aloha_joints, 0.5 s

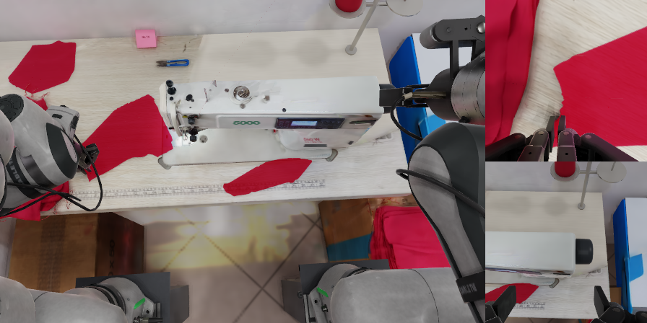R joints -1 -65 -9 -164 -7 127 -6, 344 -332 376, 46 0 -89, 1 -100 1, 89. L joints -10 10 21 -160 -17 169 -2, 355 380 15, 0 1 -100, 47 -88 -1, 9. Camera 65 -8 908, 31 -4 -95, -6 -100 2
[-0.183, 0.176, 0.371, -2.794, -0.290, 2.945, -0.027, 0.10, -0.020, -1.131, -0.163, -2.865, -0.119, 2.215, -0.097, 1.00]

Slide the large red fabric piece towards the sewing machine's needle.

[-0.135, 0.105, 0.365, -2.873, -0.193, 2.963, 0.239, 0.00, -0.020, -1.131, -0.163, -2.865, -0.119, 2.215, -0.097, 1.00]
